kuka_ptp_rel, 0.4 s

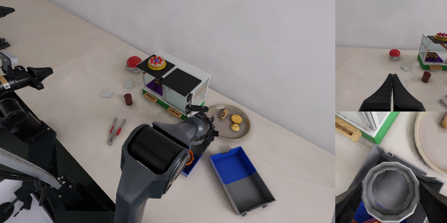R joints -4 112 -64 25 28 -48, 418 -229 56, 35 23 -91, 53 -85 -1, 88. L joints -5 7 -8 13 23 -14, 180 313 242, 97 4 -23, 4 -100 -1, 0. Camera 44 -403 698, 48 40 -78, 65 -76 0

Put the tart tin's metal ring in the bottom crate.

R: PTP_REL {A1 0.12, A2 1.41, A3 0.67, A4 1.83, A5 -1.93, A6 -1.92}
R: GRIP(83.4)
